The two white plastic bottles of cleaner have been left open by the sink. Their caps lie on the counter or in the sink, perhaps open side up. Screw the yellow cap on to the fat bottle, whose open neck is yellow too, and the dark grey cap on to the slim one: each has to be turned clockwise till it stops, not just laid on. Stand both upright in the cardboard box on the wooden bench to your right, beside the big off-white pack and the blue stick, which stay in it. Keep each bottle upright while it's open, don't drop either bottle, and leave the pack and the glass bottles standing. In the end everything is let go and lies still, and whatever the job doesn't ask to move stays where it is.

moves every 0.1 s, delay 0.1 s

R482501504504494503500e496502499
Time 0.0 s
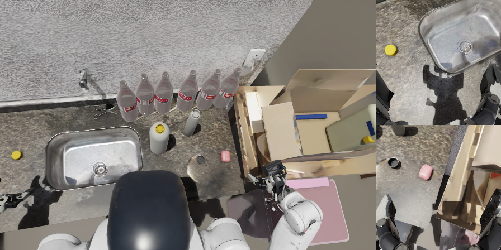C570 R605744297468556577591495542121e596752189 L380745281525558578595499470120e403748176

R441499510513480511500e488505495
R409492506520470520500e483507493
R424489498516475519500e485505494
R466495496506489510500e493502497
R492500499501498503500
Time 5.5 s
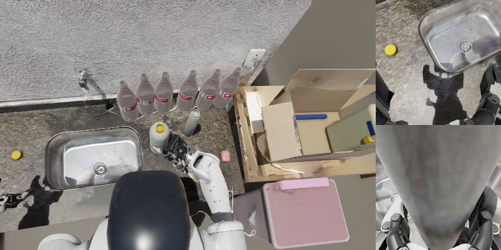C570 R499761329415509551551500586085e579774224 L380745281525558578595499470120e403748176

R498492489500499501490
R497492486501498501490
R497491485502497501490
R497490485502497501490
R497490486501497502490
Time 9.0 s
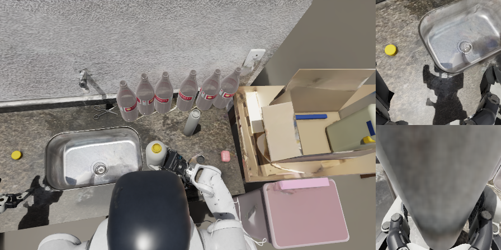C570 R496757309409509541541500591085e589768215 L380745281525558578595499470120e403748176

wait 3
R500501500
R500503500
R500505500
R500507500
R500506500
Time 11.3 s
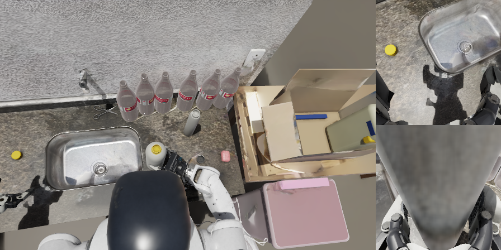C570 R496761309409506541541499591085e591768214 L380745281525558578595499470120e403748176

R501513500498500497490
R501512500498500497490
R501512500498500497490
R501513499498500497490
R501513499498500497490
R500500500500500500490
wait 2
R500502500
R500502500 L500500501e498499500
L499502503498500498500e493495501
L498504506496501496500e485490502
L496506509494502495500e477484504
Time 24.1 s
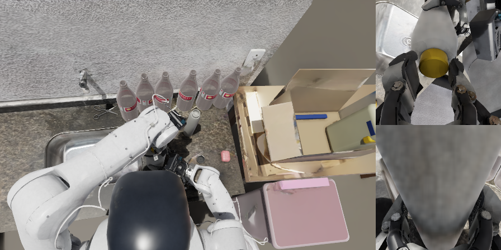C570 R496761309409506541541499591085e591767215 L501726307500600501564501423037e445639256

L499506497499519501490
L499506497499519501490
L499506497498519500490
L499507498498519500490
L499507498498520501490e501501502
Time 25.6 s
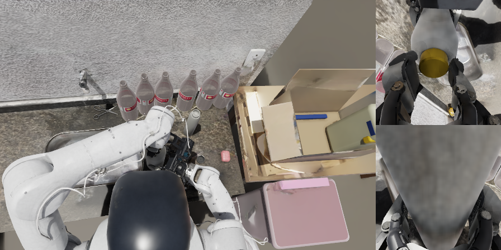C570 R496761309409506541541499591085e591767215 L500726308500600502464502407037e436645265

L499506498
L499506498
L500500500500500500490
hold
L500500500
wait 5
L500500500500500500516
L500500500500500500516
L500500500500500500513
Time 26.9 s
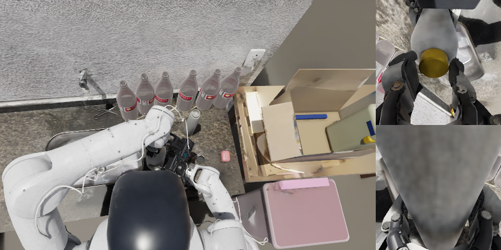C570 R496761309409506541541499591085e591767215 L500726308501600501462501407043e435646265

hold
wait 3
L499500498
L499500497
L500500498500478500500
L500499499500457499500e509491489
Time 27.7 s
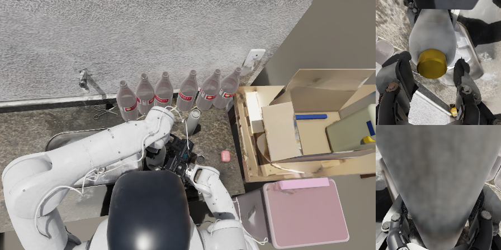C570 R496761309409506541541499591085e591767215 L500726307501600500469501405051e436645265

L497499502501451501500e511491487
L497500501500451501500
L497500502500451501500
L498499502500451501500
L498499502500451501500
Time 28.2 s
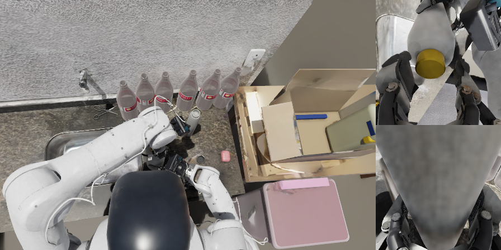C570 R496761309409506541541499591085e591767215 L501726306501600500556499417051e441641259

L498499502500451500500
L498499502500451500500
L498500501500451501500
L498500501501473501500
L498500501501494501500e504498494
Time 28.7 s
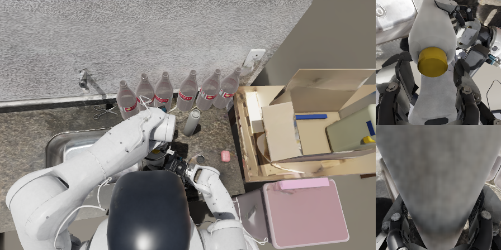C570 R496761309409506541541499591085e591767215 L501726307501600500600499490051e445639255

L499500500500500500460e504498496
L499500500500500500460
L499500500500500500461
L499500500500500500463
L499500500500500500463
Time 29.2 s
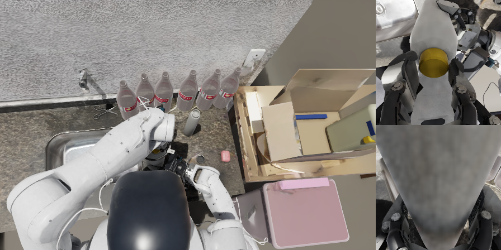C570 R496761309409506541541499591085e591767215 L501726307501600500600499493037e446639254

L500500500500500500463
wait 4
L500500500500508500490
L500502500500517500490
L500503500500519500490
L500504500500519500490
L500504500500519501490
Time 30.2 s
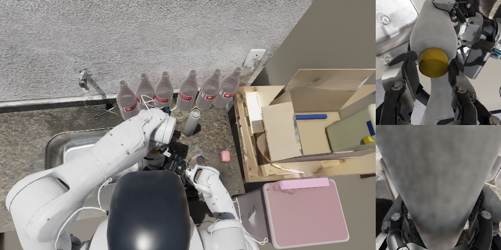C570 R496761309409506541541499591085e591767215 L500726307501600501596499471037e445639255

L500500500500500500490
L500500500500500500490
L500500500500505500490
hold
hold
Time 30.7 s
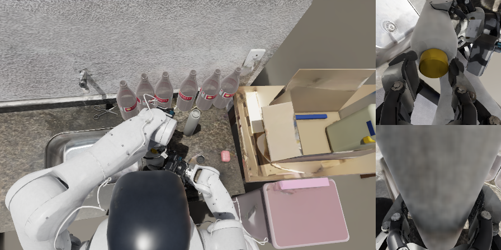C570 R496761309409506541541499591084e591767215 L500726307501600501592500461037e445639255

hold
L501501499500509500490
L502502498500517500490
L500500500500500500490
L500500500500500500490
L500500500500505500490
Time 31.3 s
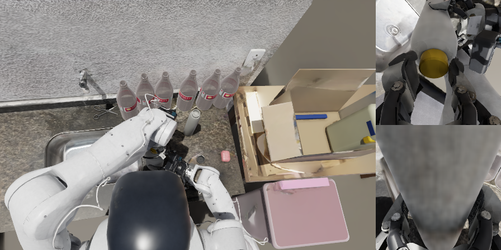C570 R496761309409506541541499591084e591767215 L500726307501600501588500453037e444639256

hold
hold
hold
L500500500500500500529
L500500500500500500529
L501500500500500500524
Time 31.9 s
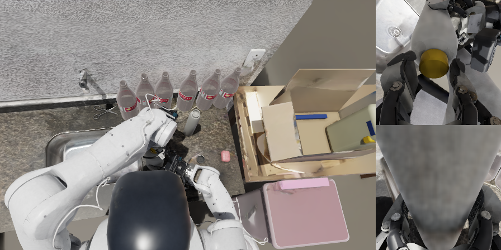C570 R496761309409506541541499591084e591767215 L500726307501600501587500450049e444639256

L501500500500500500507
hold
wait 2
L500484500
L500468500
L483461501502500492500
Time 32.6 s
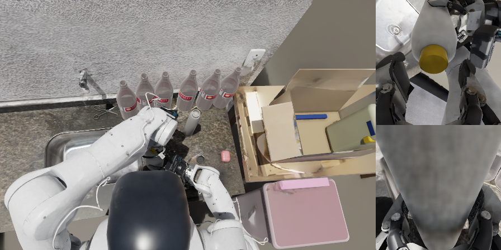C570 R496761309409506541541499591084e591767215 L500723307500600500586500450065e442639254

L465463501502500484500
L454464499501499482500
L454466497500499482500
L454466498501499482500
L454467498501499482500
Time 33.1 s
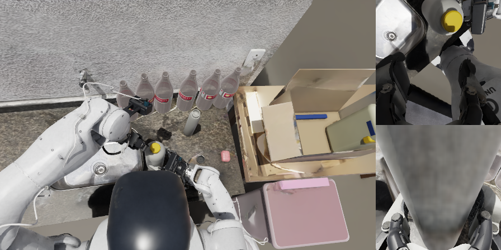C570 R496761309409506541541499591084e591767215 L482704306528596503583478449065e416637244

L455466497500499482500
L454466498500499482500e453521476
L473480500501499490500e475512485
L491493501501499497500
hold
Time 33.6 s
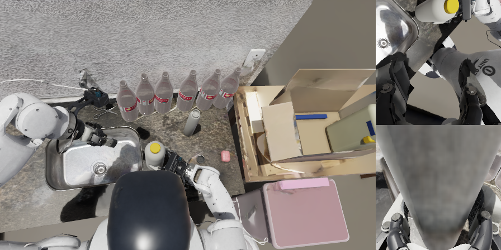C570 R496761309409506541541499591084e591767215 L464690305550586505576459449065e394644234

hold
hold
R500500500500500500537
R500500500500500500537
R500500500500500500530
R500500500500500500511
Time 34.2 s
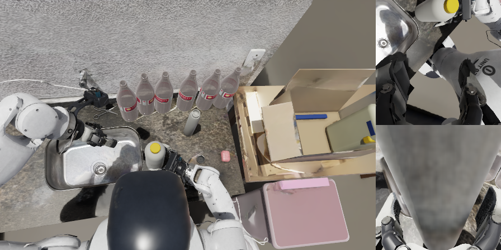C570 R496761309409506540541499591114e591767215 L464690304550586505575459449065e394644234

hold
hold
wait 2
R501488501499499498500
R502475501497498496500
R502466502498497493500
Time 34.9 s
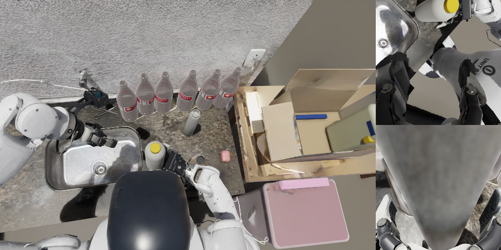C570 R495759309408509539539501592120e592767217 L464690304550586505575459449065e394644234

R502467501498496491500
R502469501498496489500
R502473501498496488500
R501478500498495487500
R502482500498495486500
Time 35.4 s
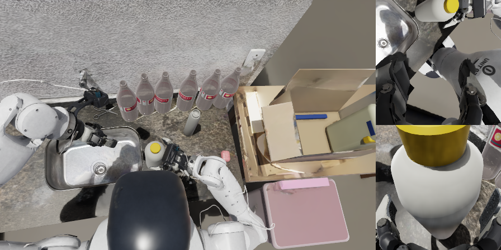C570 R496746308410529531533502594120e598764235 L464690304550586505575459449065e394644234

R502486501498496486500
R502489501497496486500
R502492501497495486500
R502493502498495486500
R500495502499498492500e508477526
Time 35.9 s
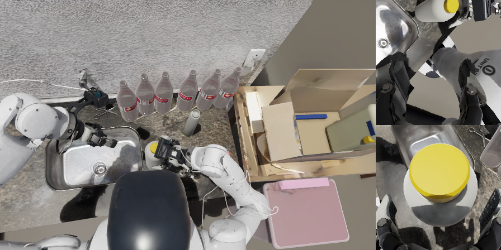C570 R498742307418554521525501597120e599757257 L464690304550586505575459449065e394644234

R499496502e510484510
R502500502
R500499501
hold
hold
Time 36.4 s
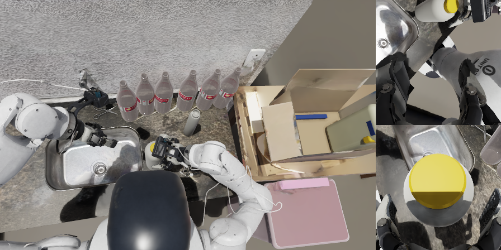C570 R498741308421558520524500597120e601751263 L464690304550586505575459449065e394644234

hold
R500500500500500500460
R500500500500500500460
R500500500500500500460
R500500500500500500460
R500500500500500500460
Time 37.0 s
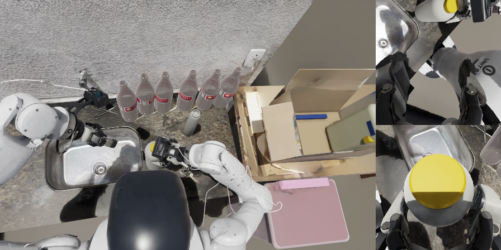C570 R498741308421557520524500597086e601751263 L464690304550586505575459449065e394644234

R500500500500500500460
R500500500500500500460
R500485500
R500470500
R515459504503508502490e518471510
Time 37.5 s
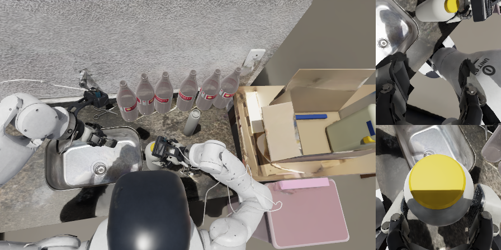C570 R498739308422559519524502597086e602749264 L464690304550586505575459449065e394644234

R532458507504516502490e535463494
R543461509504520499490
R541460507504519500490
R541460506504519501490e529464481
R542460507504520501490e530459477
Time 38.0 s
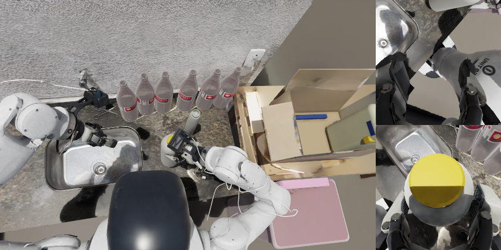C570 R515722310430559540551502586085e613735262 L464690304550586505575459449065e394644234

R543461509504520500490
R542460508504520500490
R542460507504520500490e516464478
R542458508504520500490e516461475
R544458509504521500490
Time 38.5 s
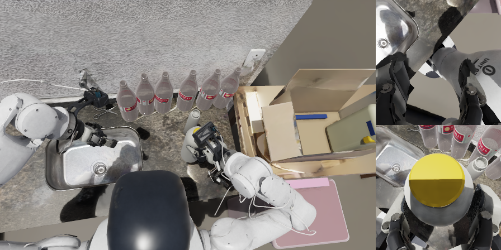C570 R536705314449559563578501563085e624718253 L464690304550586505575459449065e394644234

R543459507504520500490
R542459507504519500490
R541458506504519501490e506467478
R545457505504521501490
R550453505504524501490e502457465
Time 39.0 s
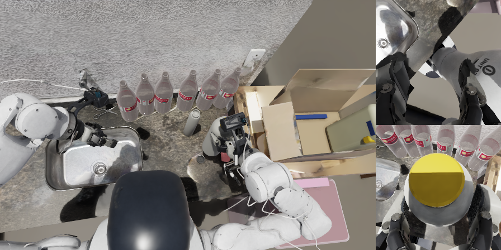C570 R554691317471559576593499536085e627704247 L464690304550586505575459449065e394644234

R561446506504528501490e499449459
R556451505505526501490e499455461
R570442505505532502490e495447451
R566448503505529502490e495454452
R560454501506525502490e496464453
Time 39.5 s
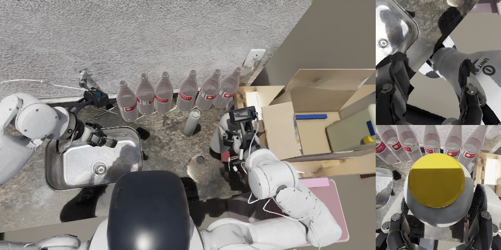C570 R560683320483559579597497523085e626693242 L464690304550586505575459449065e394644234

R570448501506529502490e493462454
R575444501506532502490e488458455
R554456499506522502490e490471469
R521477497505508500490
R501495499
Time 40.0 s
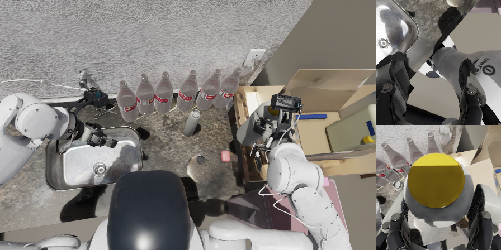C570 R583667322509556582599500489085e624679228 L464690304550586505575459449065e394644234

R500494500
R500494500
R500494500
R500494500
R500495500
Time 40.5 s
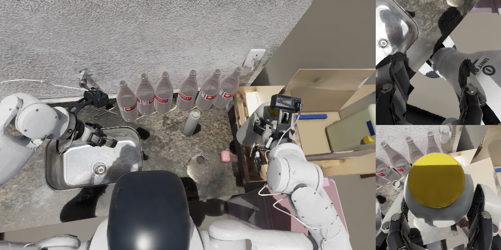C570 R583667322510556582599499489085e624678228 L464690304550586505575459449065e394644234

R501497500
hold
hold
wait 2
R502497501e500500501
R509491506501501500490e499498502
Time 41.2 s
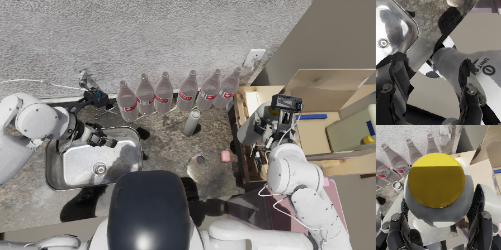C570 R583666322510555583599499489085e624678228 L464690304550586505575459449065e394644234

R519483512502502500490e499497504
R529475517503504501490e498495507
R539469520504505501490e498494509
R548468523505506501490e497494511
R556469524504507501490e497494513
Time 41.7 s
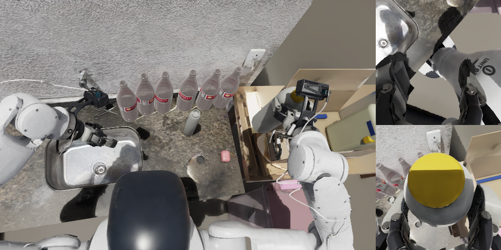C570 R597654329514550586599501483085e623676231 L464690304550586505575459449065e394644234

R562473522503508501490e496493515
R567478521502509501490e496493517
R571485519501510500490e495494518
R572493516500510501490e495495519
R569502512498509501490e495496519
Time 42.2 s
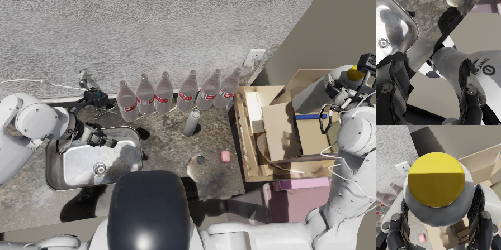C570 R632642341528545585594502467085e621673239 L464690304550586505575459449065e394644234

R566509508497509501490e495497519
R560515505496508502490e495498518
R552519503495507502490e495498517
R543521501495506501490e495499515
R533519501495504501490e496500513
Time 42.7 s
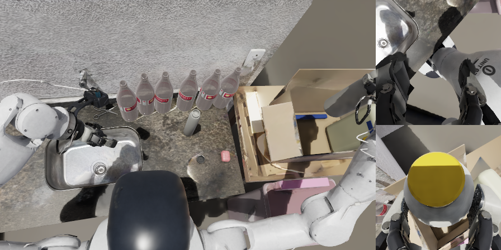C570 R666648343541551576588501452085e619673247 L464690304550586505575459449065e394644234

R522515501496503501490e497499510
R510509502e498500505
R500502503e499500502
R496499503
R495499503
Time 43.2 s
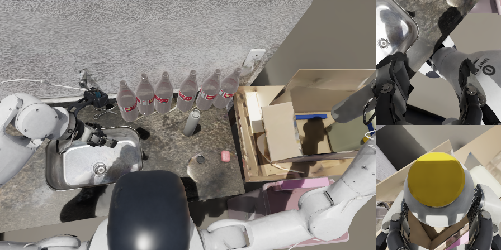C570 R676653343544554572585500448085e618673250 L464690304550586505575459449065e394644234

R495499503
R495500503
R495500503
R496500502
hold
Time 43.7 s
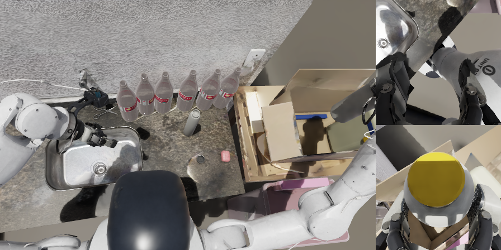C570 R675653343543554572586500449085e618673250 L464690304550586505575459449065e394644234

hold
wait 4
R505508503500502500490e502503500
R516528510501505501490e508514498
R530557516502510501490e515529496
R538587516501514502490e519542491
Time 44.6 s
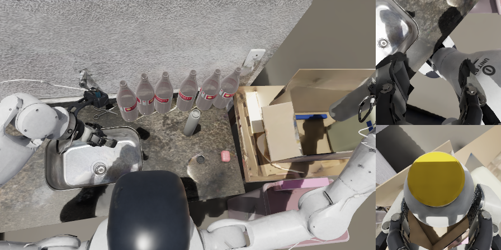C570 R678660347547552571583502444085e619677249 L464690304550586505575459449065e394644234

R537609511499515501490e519548487
R531617502497515500490e516549483
R521613492496513499490e511545482
R512593487496510499490e507536483
R504558490497505499490e503522489
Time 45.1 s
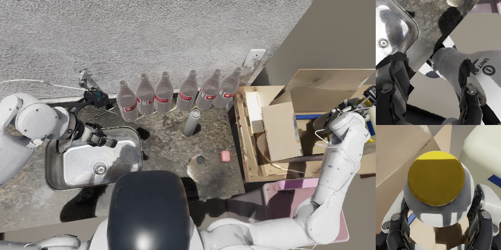C570 R694713348563554556565502424085e627698243 L464690304550586505575459449065e394644234

R501521497e501508496
hold
R501494501
R501495500
R502496500
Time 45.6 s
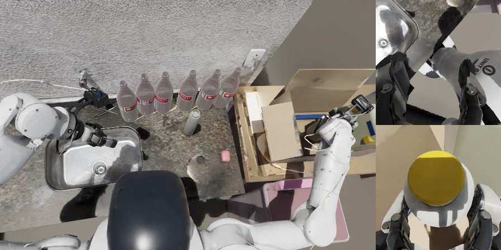C570 R694723347565555553563500423085e628704241 L464690304550586505575459449065e394644234

R501497500
R501498500
R501498500
hold
R501500500
R500502500
R500504500
R500506500
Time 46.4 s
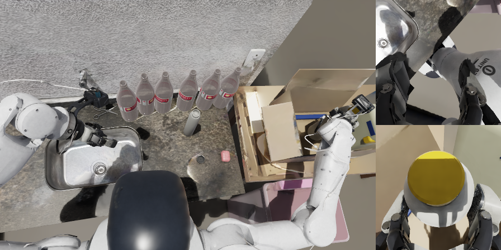C570 R695723347565554553563500422085e628704241 L464690304550586505575459449065e394644234

R499507500
R499507499
R499508499
R500508500
R500508500
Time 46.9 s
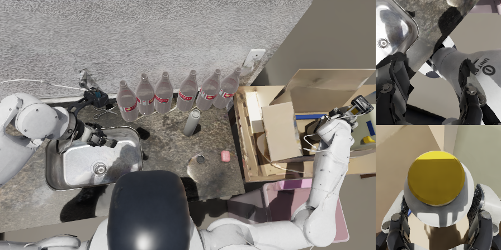C570 R695724347565554553563500422085e628704240 L464690304550586505575459449065e394644234

R500508499
R500507499
R499508499
R499508499
R499508499
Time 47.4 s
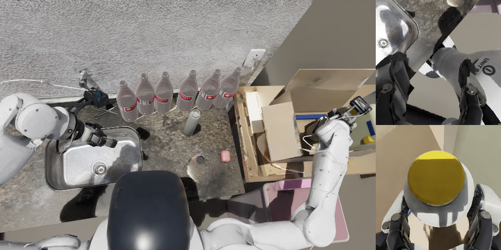C570 R695726347565554553563500422085e628705240 L464690304550586505575459449065e394644234

R499508499
R499509499
R499511499
R499512499
R499513498
